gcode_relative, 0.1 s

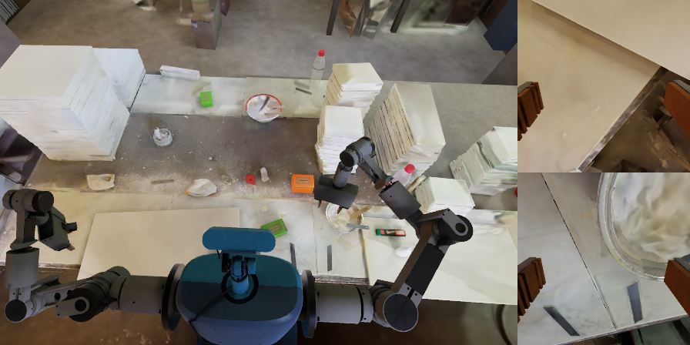R 359 -309 115, -11 -1 -99, -31 -95 4, 68. L 194 657 95, -6 2 -100, -85 -53 5, 68. Camera -103 -46 1084, 53 2 -85, 4 -100 1

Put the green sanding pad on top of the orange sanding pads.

T2 G91 G1 X-23.0 Y-2.1 Z-5.2 A-2.6 B1.2 C-0.6 S67.8
